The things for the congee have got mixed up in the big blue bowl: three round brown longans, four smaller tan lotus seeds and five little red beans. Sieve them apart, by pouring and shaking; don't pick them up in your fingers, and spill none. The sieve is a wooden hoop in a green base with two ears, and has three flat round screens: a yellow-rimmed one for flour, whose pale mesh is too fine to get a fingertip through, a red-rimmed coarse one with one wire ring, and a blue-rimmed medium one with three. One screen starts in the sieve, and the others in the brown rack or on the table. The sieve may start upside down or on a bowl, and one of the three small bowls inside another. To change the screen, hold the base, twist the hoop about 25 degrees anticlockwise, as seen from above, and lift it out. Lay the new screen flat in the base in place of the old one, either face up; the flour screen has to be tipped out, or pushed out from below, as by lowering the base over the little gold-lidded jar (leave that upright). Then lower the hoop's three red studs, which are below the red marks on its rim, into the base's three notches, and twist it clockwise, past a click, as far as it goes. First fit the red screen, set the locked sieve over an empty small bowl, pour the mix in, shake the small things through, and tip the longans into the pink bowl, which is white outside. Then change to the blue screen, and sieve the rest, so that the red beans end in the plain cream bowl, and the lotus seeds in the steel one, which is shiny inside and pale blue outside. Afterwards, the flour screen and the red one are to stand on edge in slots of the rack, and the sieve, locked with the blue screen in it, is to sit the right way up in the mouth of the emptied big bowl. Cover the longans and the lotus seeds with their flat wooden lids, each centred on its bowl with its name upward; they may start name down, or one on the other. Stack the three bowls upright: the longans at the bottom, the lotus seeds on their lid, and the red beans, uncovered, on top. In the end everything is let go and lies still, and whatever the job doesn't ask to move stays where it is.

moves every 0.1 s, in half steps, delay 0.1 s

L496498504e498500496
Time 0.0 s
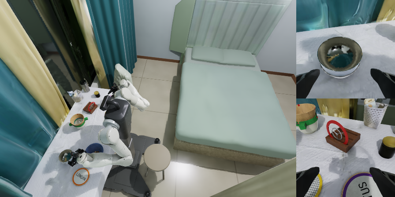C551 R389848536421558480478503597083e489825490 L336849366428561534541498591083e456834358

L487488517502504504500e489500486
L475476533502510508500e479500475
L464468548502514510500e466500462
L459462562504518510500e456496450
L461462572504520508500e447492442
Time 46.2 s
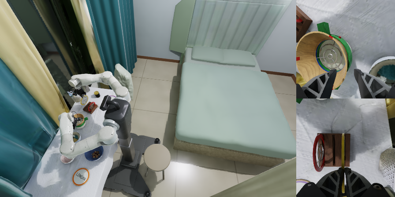C551 R323835523498600500409498542004e402772533 L323846446492595530526531408029e362779354

R500524504e498486498
R502524500e498482498
R500516508
R500514504
R500514502
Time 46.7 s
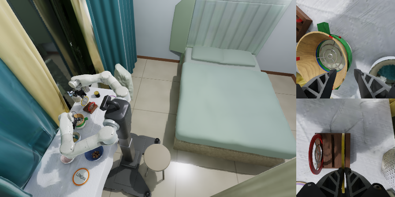C551 R323839524499600500410499543004e400770532 L323846446492595530526531408029e362779354

R502516502
R500516502e496486496
R500514502e496482496
R500508508
R500506504
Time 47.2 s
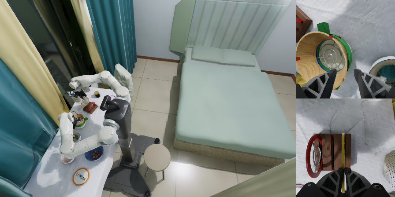C551 R323843523499600500409499543004e400768532 L323846446492595530526531408029e362779354

R500508502
R502510502
R502512502e496488496
R500510502e494486494
R500506506
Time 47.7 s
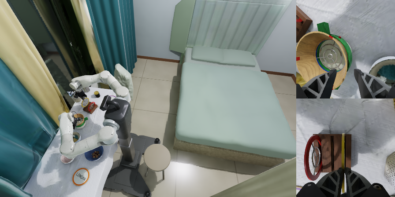C551 R323845523499600500410499543004e400768532 L323846446492595530526531408029e362779354

R500506504
R500508502500502498498
R502510502
R502510502
R502508502
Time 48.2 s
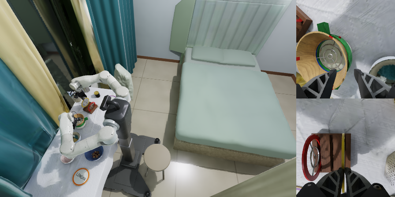C551 R323846523500600500410500543004e399767531 L323846446492595530526531408029e362779354

R500506502e498488496
R500504502e498488496
R500500506
R500500504
R500500504
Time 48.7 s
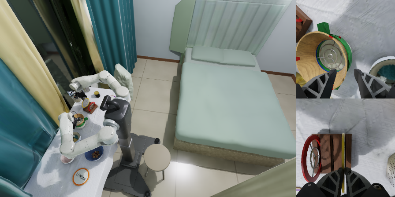C551 R323847523500600500410500543004e398766530 L323846446492595530526531408029e362779354

R500500504
R500500504
R500500504
R500500504
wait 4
R500508502
R500514502
R502518502
R504516500
R502514498
R502514498
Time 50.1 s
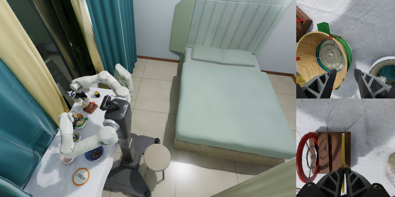C551 R323850525500600501410500543004e398767530 L323846446492595530526531408029e362779354

R502510498
R502510496
R500510498
R502510498e496494496
R500508496e496492496
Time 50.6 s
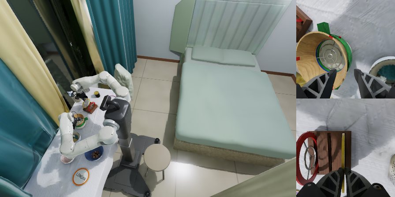C551 R323852525500600500410500544004e398768530 L323846446492595530526531408029e362779354

R502506500
R500508498
R500510498
R502510498
R502510498
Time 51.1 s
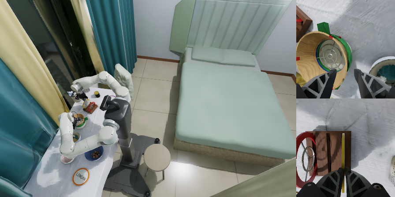C551 R323853525500600501410500543004e398768530 L323846446492595530526531408029e362779354

R502510498
R502510498
R502508498
R500506496
R500504496
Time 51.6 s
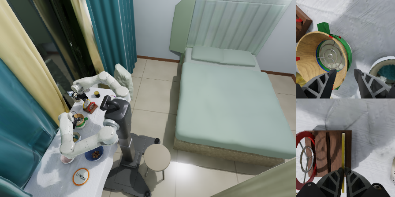C551 R323855525500600501410500543004e398768530 L323846446492595530526531408029e362779354

R500502496
R502502496
R502502496
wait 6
R500500500500500500519
R500500500500500500519
R500500500500500500515
hold
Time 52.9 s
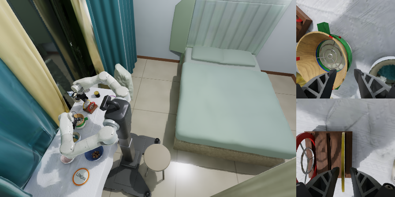C551 R323855525500600500410500543021e397769530 L323846446492595530526531408029e362779354

hold
hold
hold
R502490496498502502500
R504480490496504504500
